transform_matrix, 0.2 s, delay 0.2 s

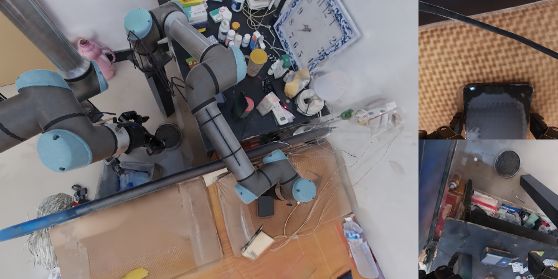R 402 -44 440, -3 54 -84, -99 9 9, 87. L 885 128 117, -2 -7 -100, 66 75 -6, 87. Camera 623 -97 1041, -12 24 -96, 73 68 8
right matrix: -0.122 -0.992 -0.029 0.402 -0.839 0.087 0.537 -0.044 -0.531 0.090 -0.843 0.440; gripper: 0.087
left matrix: -0.752 0.659 -0.021 0.885 0.658 0.750 -0.066 0.128 -0.028 -0.064 -0.998 0.117; gripper: 0.087

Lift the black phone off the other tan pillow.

right matrix: -0.121 -0.992 -0.028 0.402 -0.839 0.087 0.537 -0.044 -0.531 0.089 -0.843 0.440
left matrix: -0.753 0.657 -0.019 0.885 0.657 0.751 -0.067 0.128 -0.030 -0.063 -0.998 0.113
